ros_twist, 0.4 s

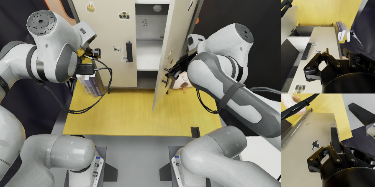R 339 -155 558, 28 41 -87, -83 55 -1, 32. L 397 213 602, 50 -1 -87, 3 100 1, 58. Camera -101 -10 1121, 50 -1 -86, -1 -100 1

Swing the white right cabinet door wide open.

right_twist: {linear: {x: -0.040, y: -0.176, z: 0.001}, angular: {x: -0.01, y: 0.01, z: 0.85}}
right_gripper: {position: 0.000}
left_twist: {linear: {x: 0.057, y: -0.253, z: -0.001}, angular: {x: 0.00, y: 0.00, z: 0.00}}
left_gripper: {position: 0.053}
